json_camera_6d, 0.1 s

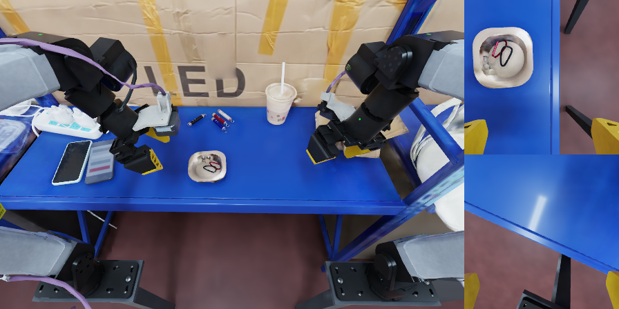R 225 2 499, -23 58 78, 92 -13 37, 92. L -154 -6 483, 50 55 67, 0 77 -63, 71. Camera 542, -2 -63 -78
{"right": {"position": [0.225, 0.002, 0.499], "rotation": [-0.323, -0.801, 0.505, 0.918, -0.134, 0.374], "gripper": 0.092}, "left": {"position": [-0.154, -0.006, 0.483], "rotation": [0.867, -0.314, -0.386, -0.002, 0.774, -0.633], "gripper": 0.071}}

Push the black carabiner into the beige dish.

{"done": true}
